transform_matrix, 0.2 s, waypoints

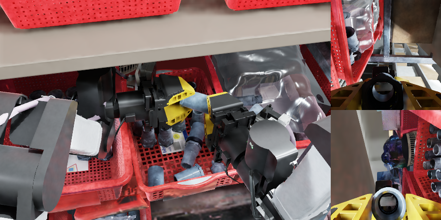R 405 -124 184, 98 21 -5, -7 6 -100, 33. L 433 -82 185, 5 -100 -4, 3 -4 100, 33. Camera -76 50 738, 66 -12 -74, -17 -98 0
right matrix: 0.204 -0.068 0.977 0.405 -0.976 0.065 0.209 -0.124 -0.078 -0.996 -0.053 0.184; gripper: 0.033
left matrix: 0.999 0.028 0.047 0.433 0.048 -0.044 -0.998 -0.082 -0.026 0.999 -0.045 0.185; gripper: 0.033

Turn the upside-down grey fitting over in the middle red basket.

right matrix: 0.203 -0.065 0.977 0.405 -0.976 0.065 0.207 -0.124 -0.077 -0.996 -0.050 0.184; gripper: 0.019
left matrix: 0.999 0.028 0.042 0.433 0.043 -0.046 -0.998 -0.083 -0.026 0.999 -0.047 0.186; gripper: 0.049
